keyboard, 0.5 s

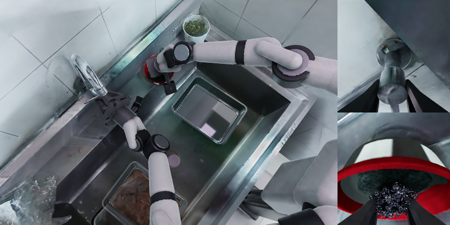R -36 816 449, -14 91 38, -93 0 -36, 31. L -214 666 274, -75 -1 66, -46 73 -51, 30. Camera 1086, 0 95 31, 100 0 0

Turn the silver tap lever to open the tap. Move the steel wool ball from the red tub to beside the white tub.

R> d14 r41 w17 i2 e1 j1 x10 L> a1 f1 s1 i23 l21 z24
